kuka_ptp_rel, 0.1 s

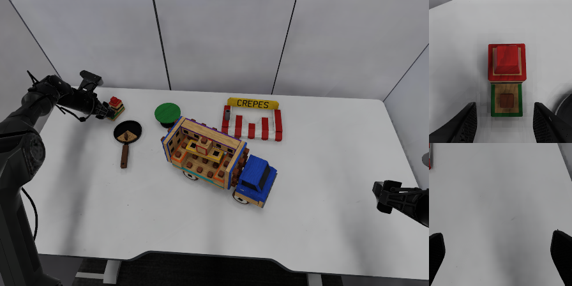R joints -10 47 -45 0 51 -1, 233 -344 255, 65 -10 -76, -16 -99 -1, 89. L joints 16 137 -112 -26 47 54, 562 397 47, 46 -20 -87, -39 -92 0, 46. Camera 20 -8 695, 56 4 -83, 7 -100 0

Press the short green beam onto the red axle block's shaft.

R: PTP_REL {A1 0.11, A2 0.02, A3 0.03, A4 -0.09, A5 -0.06, A6 0.14}
R: GRIP(89.2)
L: GRIP(47.6)
